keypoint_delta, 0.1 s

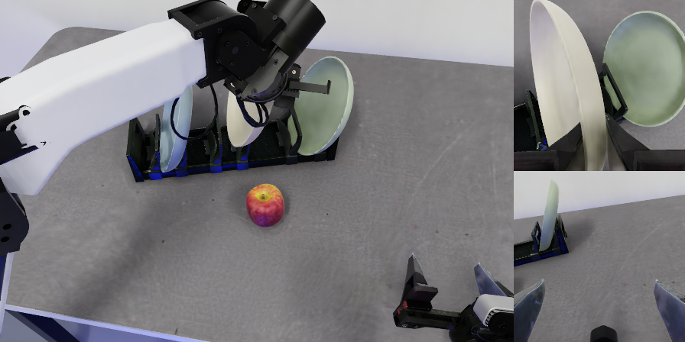R 247 482 227, 1 19 98, 98 19 -5, 88. L 24 394 480, 15 72 68, 98 0 -22, 10. Camera 615, 0 78 63, 100 0 0

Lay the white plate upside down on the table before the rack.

R500500500 L497495498491500501511500497
